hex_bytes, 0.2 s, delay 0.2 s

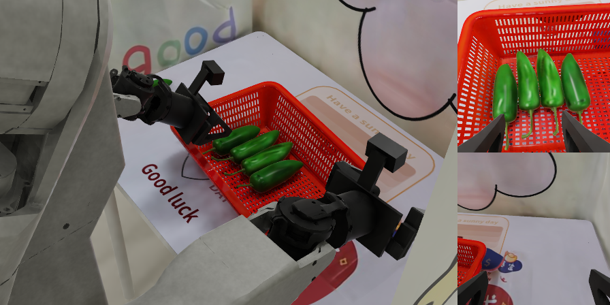R 225 601 526, 71 38 59, 65 -2 -76, 89. L -19 730 825, 68 63 37, 47 0 -88, 50. Base. Head 0 61. Camera 870, 0 70 72, 100 0 0

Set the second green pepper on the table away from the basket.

80080080080080080003483091A8277B48028166FE800800800800800
